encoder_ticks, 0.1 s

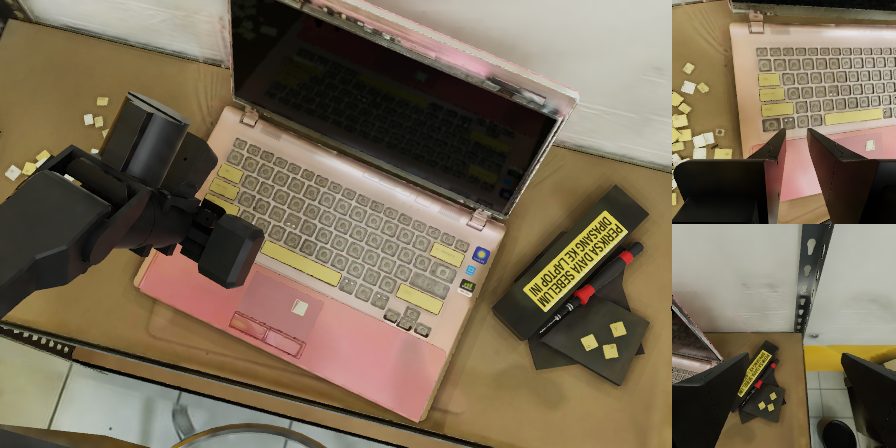R joints 0 71 73 -44 -1 0, 356 -311 263, 74 1 -67, 0 -100 -1, 85. L joints -16 89 57 -35 9 -3, 327 187 75, 33 -26 -91, -28 -94 16, 19. Camera 127 -4 877, 27 7 -96, 25 -97 0
2043,2859,2879,1548,2039,2050,85,1864,3059,2700,1648,2149,2011,19

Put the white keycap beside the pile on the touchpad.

2043,2859,2879,1548,2039,2050,85,1998,3049,2588,1785,2149,2147,19
